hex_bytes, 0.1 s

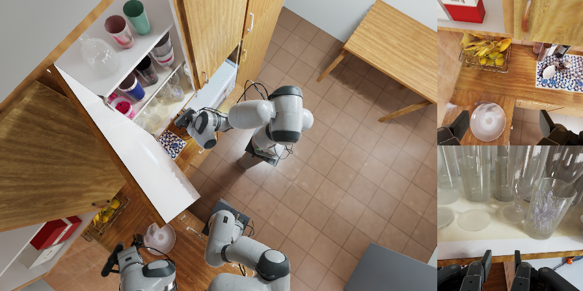R -225 1178 412, -53 55 65, 73 -10 68, 34. L -404 1005 -276, -45 87 22, 47 1 88, 89. Camera 1785, 0 98 18, 100 0 0

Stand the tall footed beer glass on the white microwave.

86377081D86B8BF81DB27800800800800800800000
